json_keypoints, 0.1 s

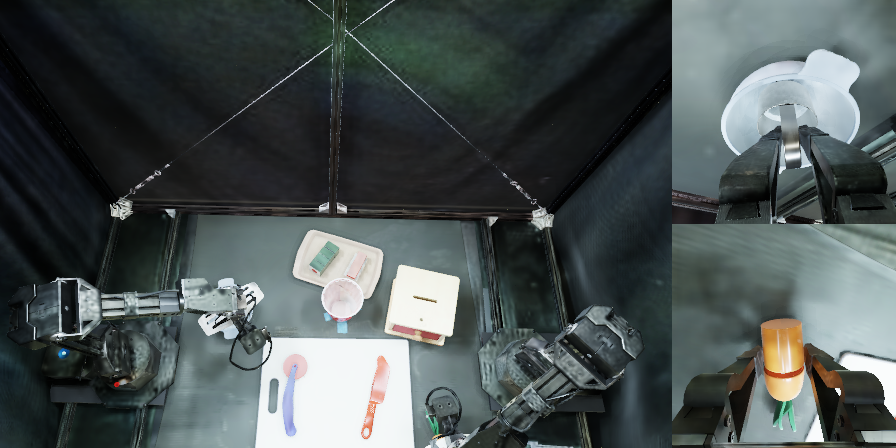R -192 -266 25, 0 1 -100, -23 97 1, 36. L 121 239 72, 16 14 -98, -63 77 1, 9. Camera -209 7 1225, 44 -1 -90, 2 -100 2
{"right": {"points": [-191.9, -266.6, 145.4, -185.2, -292.7, 25.2, -198.0, -238.4, 25.7]}, "left": {"points": [102.0, 222.7, 189.3, 111.8, 250.7, 72.2, 130.2, 228.2, 71.9]}}

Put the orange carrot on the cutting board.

{"right": {"points": [-191.8, -254.7, 174.2, -186.1, -277.8, 54.0, -196.8, -229.5, 54.4]}, "left": {"points": [101.4, 222.2, 192.7, 102.8, 260.1, 75.5, 138.0, 216.9, 75.2]}}
